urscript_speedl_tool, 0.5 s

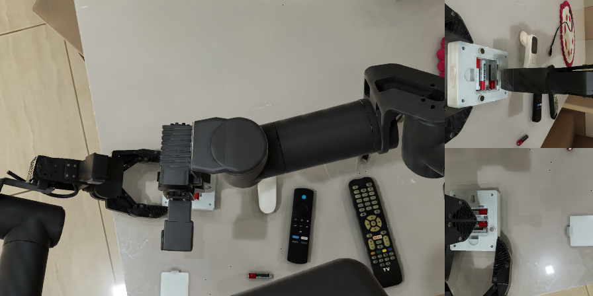R -70 1007 153, 0 100 0, -100 0 5, 0. L -93 1060 160, 90 42 -5, -5 0 -100, 82. Camera 1074, 0 98 22, 100 0 0

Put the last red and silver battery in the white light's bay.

speedl(in_tool([0.098, -0.092, -0.007, -0.05, -0.05, -0.99]), a=5) # right
rq_move(175) # right
speedl(in_tool([0.000, 0.000, 0.000, 0.00, 0.00, 0.00]), a=5) # left
rq_move(158) # left
